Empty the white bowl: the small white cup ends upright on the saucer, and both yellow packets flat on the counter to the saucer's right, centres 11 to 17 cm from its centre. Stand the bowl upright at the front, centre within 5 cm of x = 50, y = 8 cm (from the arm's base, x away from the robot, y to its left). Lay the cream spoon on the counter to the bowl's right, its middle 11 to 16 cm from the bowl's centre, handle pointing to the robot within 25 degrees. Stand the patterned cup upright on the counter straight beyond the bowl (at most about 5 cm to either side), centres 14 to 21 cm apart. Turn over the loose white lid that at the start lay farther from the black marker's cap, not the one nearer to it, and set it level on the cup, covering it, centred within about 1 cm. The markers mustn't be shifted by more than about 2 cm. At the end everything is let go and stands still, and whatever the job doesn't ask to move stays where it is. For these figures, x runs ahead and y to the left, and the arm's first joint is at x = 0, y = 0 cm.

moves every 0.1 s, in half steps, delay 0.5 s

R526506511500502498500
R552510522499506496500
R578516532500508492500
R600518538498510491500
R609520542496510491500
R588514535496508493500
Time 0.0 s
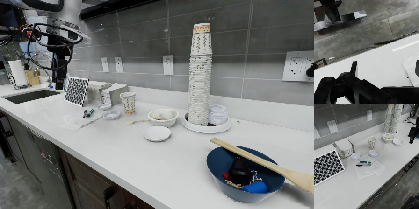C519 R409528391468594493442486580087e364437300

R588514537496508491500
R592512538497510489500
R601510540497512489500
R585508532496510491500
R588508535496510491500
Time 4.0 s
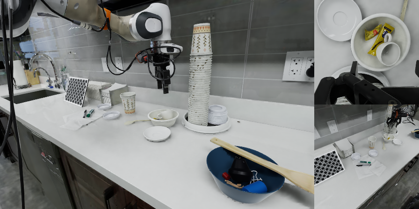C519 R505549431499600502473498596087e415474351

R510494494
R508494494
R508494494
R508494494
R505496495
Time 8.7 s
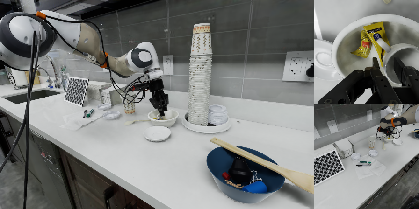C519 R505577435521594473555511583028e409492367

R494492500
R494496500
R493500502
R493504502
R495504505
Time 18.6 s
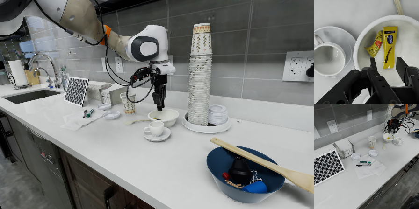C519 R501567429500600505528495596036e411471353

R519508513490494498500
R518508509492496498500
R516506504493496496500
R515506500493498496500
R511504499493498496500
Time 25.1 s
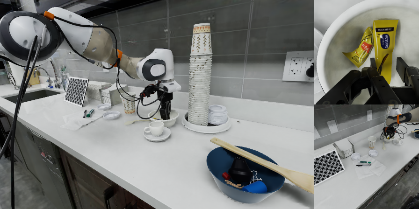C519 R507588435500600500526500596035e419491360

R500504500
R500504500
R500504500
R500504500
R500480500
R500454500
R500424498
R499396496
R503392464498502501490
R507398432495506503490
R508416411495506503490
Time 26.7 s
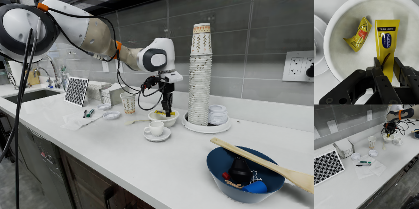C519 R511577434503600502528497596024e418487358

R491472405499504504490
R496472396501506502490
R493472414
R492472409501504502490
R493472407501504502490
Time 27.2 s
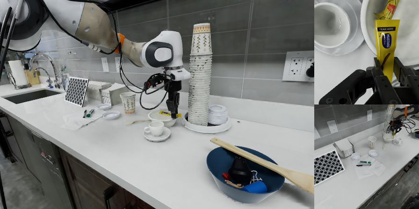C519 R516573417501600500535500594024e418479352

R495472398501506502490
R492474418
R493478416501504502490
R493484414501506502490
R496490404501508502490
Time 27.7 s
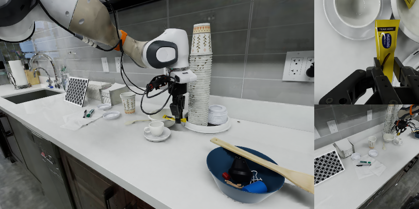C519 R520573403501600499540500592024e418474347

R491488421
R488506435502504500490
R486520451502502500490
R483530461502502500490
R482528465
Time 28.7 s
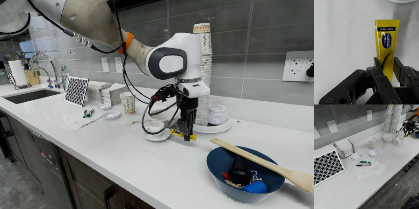C519 R524580380501600499549500587024e420470341

R492504492
R491502494
R491504494
R491504494
R491498494
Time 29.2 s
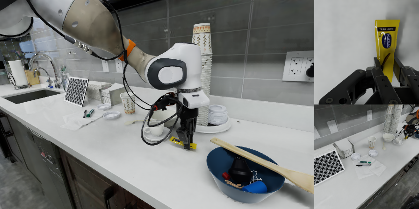C519 R524586377501600499551500586024e421472341

R500500500500500500490
hold
hold
hold
R500500500500500500514
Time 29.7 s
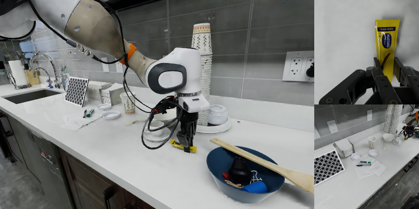C519 R524589377501600499551500586024e422473342

R500500500500500500511
R500500500500500500511
R500500500500500500505
hold
hold
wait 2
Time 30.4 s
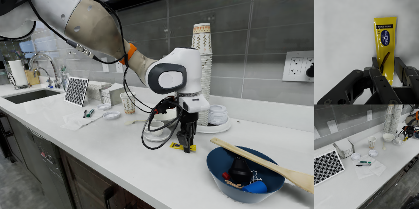C519 R524589377501600500551500586036e422473342

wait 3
R500472500
R498448501
R488416524498504501500
R475388543497508505500
R460390560494512507500
R452402568492512506500
R450422568490512508500
R461448542488510505500
R463464540488510505500
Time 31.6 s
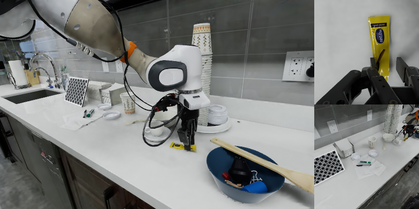C519 R525584381501600501552499585036e420472342

R464474543486512505500
R461480556486512505500
R472484545487510503500
R473486551487510503500
R472488555487510503500
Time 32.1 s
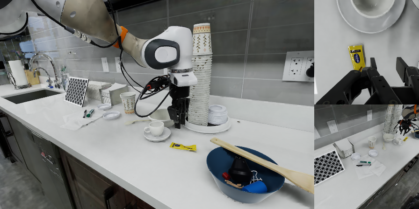C519 R518572395498600501557500582036e417470345

R469486564486512505500
R475486549489510503500
R475486556489510503500
R476486554489510503500
R476484554489510503500
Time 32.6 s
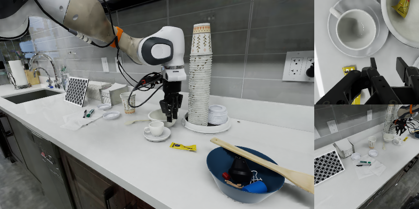C519 R512571407496600498561504579036e415472349

R476484552489510501500
R484484537491508502500
R487486528491506502500
R491484520493506502500
R492484516493506502500
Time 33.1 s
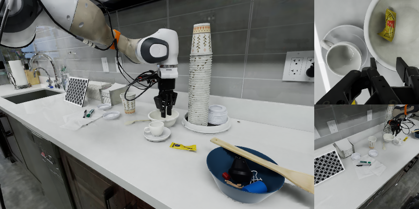C519 R505571420493600495566508575036e415478355

R490482516494506500500
R490482514494506500500
R488482514494504500500
R489482512493504502500
R489482512493504502500
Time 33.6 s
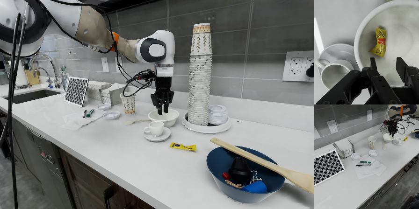C519 R503572427492599494568510573036e415483358

R492482506494504500500
R496484501496504501500
R495482495
R496482493
R494480492
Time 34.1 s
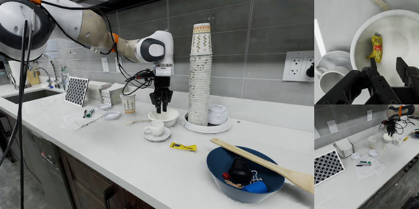C519 R501572431491599493569511571036e416486360

R494480492
R496482493
R500488492
R502492492
R502496492
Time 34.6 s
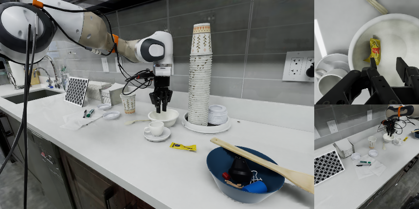C519 R501572433491599493570511571036e416488360

R501498494
hold
hold
hold
hold
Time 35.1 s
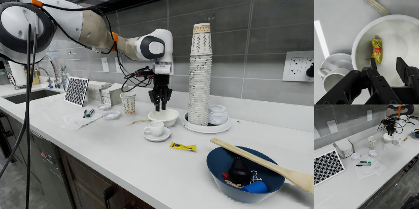C519 R500570432490599492570513570036e416488360

hold
R494522500500498500500
R490542499500496500500
R488560499
R490570499
R495560503
R498554501502494499500
R500546502502494499500
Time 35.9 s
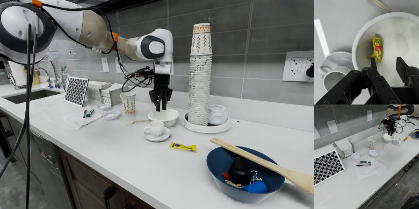C519 R500570431491599491570513570036e416488360

R501542502503494497500
R503534503503494497500
R503532503503494497500
R503530503505494497500
R503530503505494497500
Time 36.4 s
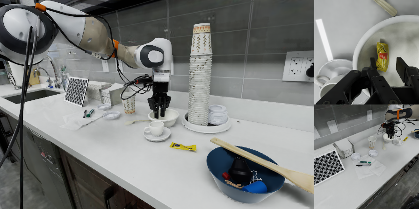C519 R498579431489599489570515570036e416489361

R503528503504494499500
R501528502504494499500
R503528505504494499500
R503526505505494497500
R503522505505494497500
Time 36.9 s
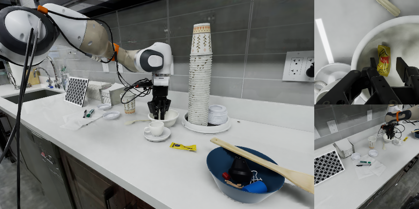C519 R498583430490599489570515570036e416490361

R503518505504494499500
R503514505504494499500
R503512505504494499500
R503512505504494499500
R503512505
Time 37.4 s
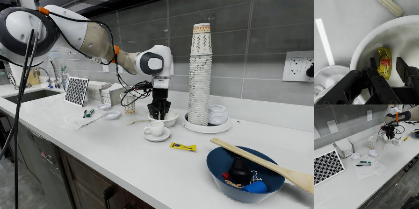C519 R498585430490599489570515570036e416490362

R501510502
R500506502
hold
hold
hold
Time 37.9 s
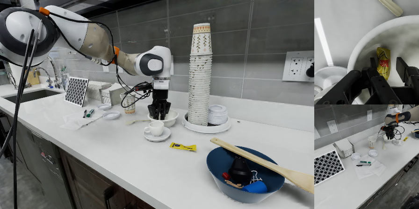C519 R498586430491599490569514571036e416490362

hold
hold
hold
hold
hold
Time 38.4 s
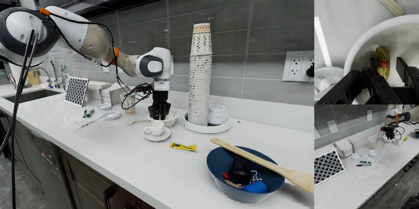C519 R498588430491599490568513572036e416490362

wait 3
R505500503503500497500
R510502509506500491500
R514506512511500488500
R512508511511500488500
R503506505508500492500
R496504499
R493504496500500498465
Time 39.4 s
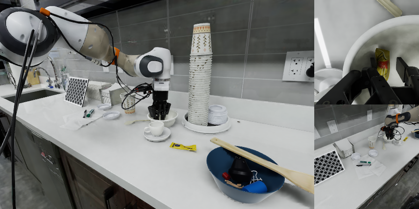C519 R499588431492599492569511572036e415490362

R493502496500500500465
R491502496498498501467
R491504494498498501475
R491504494498498501475
R491504494498500501475
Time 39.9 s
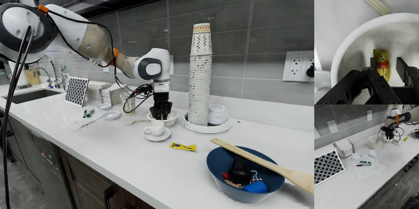C519 R502588434498600498569503572033e415488361

R493504494
R495504497
R499504498
R499504498
R500480498
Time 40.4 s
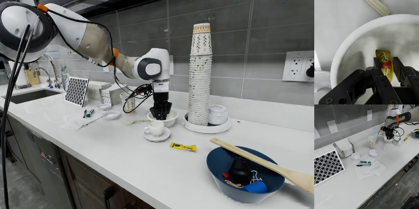C519 R501588433497600498569503572025e414487361

R500456498
R500428498
R503400497
R505394470500494498490
R509402442500488498490
R509424432499486498490
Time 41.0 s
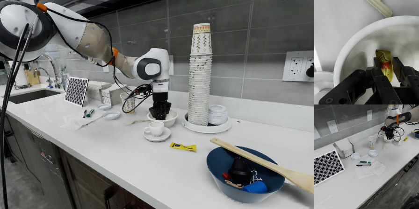C519 R500588433497600497569504572025e414486361

R512446414499482498490
R515462407499480498490
R521470402501478496490
R531476401501476494490
R538476400502476492490
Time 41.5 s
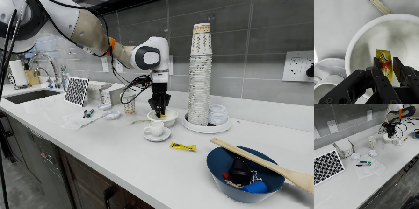C519 R500575429496600499566503575025e412478358

R543476404502476492490
R556476411502476492490
R568476418504474493490
R578476427504474493490
R590488438502474492490
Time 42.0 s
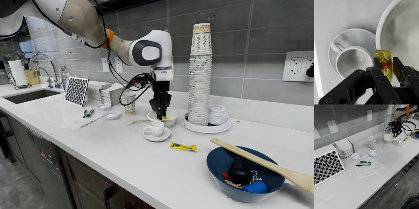C519 R502573414495600498557505582025e410470351

R598498449504474493490
R601508462504474493490
R599528484504474493490
R593544501502478492490
R583550515502482492490
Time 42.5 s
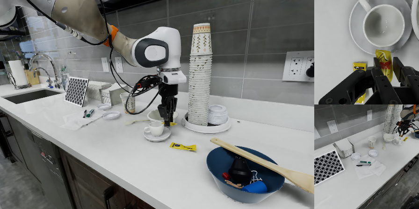C519 R510572396496600498543503590025e413466345

R573544521502486492490
R564536523504490493490
R559524521504492493490
R555516520504494493490
R551508519506496493490
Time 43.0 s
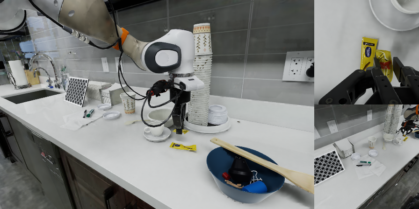C519 R519577388497600499530502595025e418469342

R547506518506498493490
R546506516505500495490
R544504515505500495490
R543506517505500495490
R543506517506500493490
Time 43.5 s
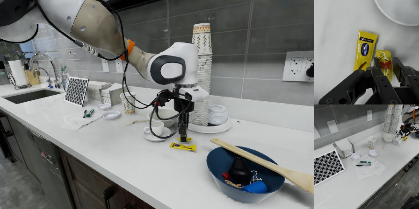C519 R522585389497600498524503597025e422475344

R543502517506500493490
R541498517506500493490
R541496517505500495490
R539496516505500495490
R539496516505500495490
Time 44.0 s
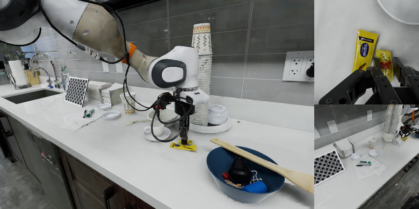C519 R523588389497600498524503597025e423477344

R539496516505500495490
R538496514503500495490
R532496512
R528494513
R522494512
R514494510
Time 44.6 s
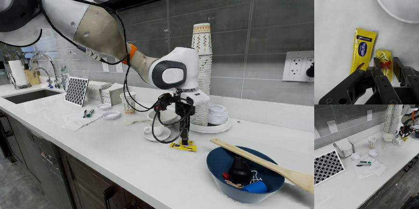C519 R524589389498600499524501597025e424478345

R507494506
R501494502
R498494500
R496494499
R494494499
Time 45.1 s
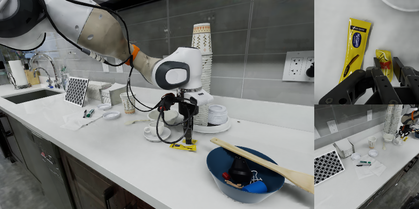C519 R527589390500600500524500597025e425480345

R494494499
R494494499500502502517
R494494499500502502517
R494494499500502502517
R494494499500502502510
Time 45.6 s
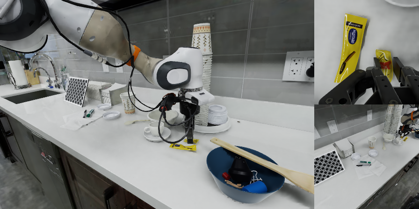C519 R529589391501600500523500597025e426481345

R496494499
R498494500
R498494500
R498494500
R499494498
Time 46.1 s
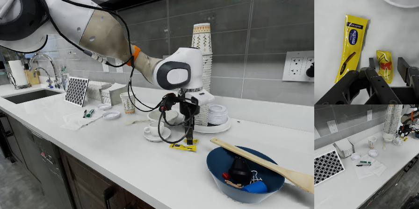C519 R528589391500600500523500597041e426481345

R499496498
R499496498
hold
R498474500
R496450499
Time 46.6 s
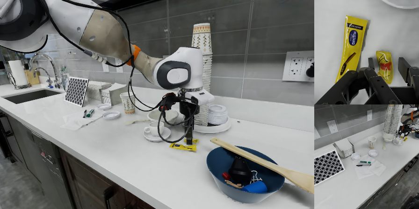C519 R528589391500600500524500597042e426481345

R487436509499488496500
R479432517498476493500
R466442528496460491500
R451456531494448490500
R442470535493442488500
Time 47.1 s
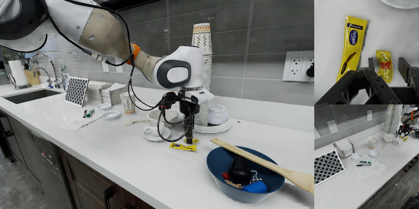C519 R528587391499600500524500597042e425480345

R439476536493440486500
R444484535492440483500
R446488532492440483500
R448492532490438483500
R448494532490438483500
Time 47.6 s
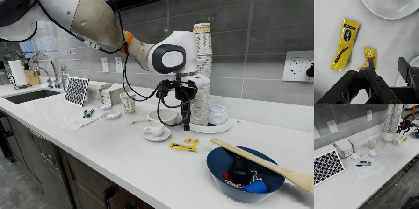C519 R524574398503600501506499600042e420473344

R447494536490438483495
R445494538490438483495
R446494540490438483490
R446494540490438483494
R446494540489438485495
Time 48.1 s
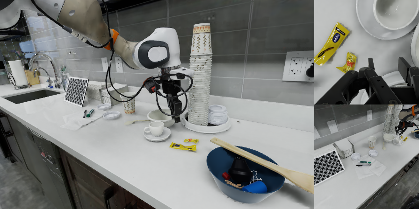C519 R515571406509600499476503597042e414467345

R446494540487438484500
R448492542486438484500
R449492545486438484500
R449492545486438484500
R451492545486438484500
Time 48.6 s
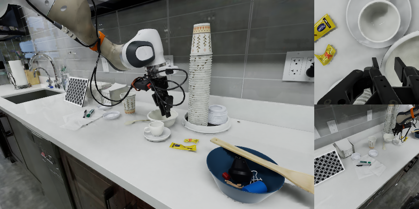C519 R506570415516599498446511583030e408463346

R452492543486438484500
R452492543486438484500
R454492542487442486500
R460492537486448488500
R465492532488454489500
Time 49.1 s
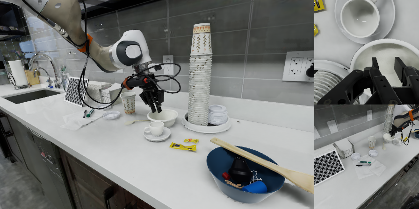C519 R495568425524597496421522557030e403461347

R476494521492464490500
R481496516492470492500
R484496514494472492500
R484496514494474492500
R484496514494474492500
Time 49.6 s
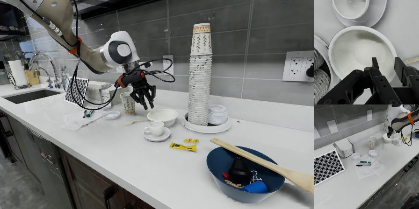C519 R487566434531595496410531530030e399459349

R482496514494474492500
R482496514493476494500
R485498511495478495500
R488498505495482495500
R494500500497486495500
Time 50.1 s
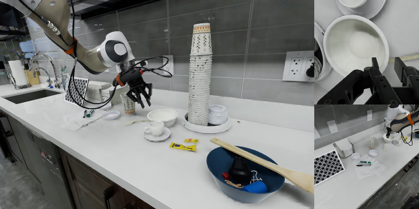C519 R484565436534594496408534519030e398459349

R496500499497488495500
R496502499497488495500
R496502499499488496500
R494502499499492498500
R496500501500494498500
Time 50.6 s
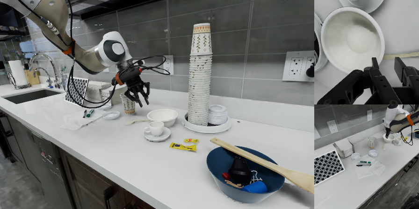C519 R482564439535593497407536511030e397459350

hold
hold
hold
hold
hold
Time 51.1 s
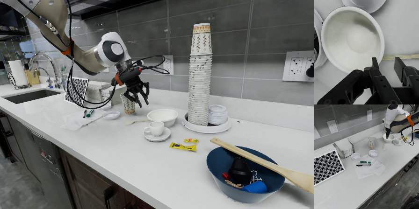C519 R481565438537593497407537507030e397458349

hold
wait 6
R506520493
R512540486
R517558482
R521566483
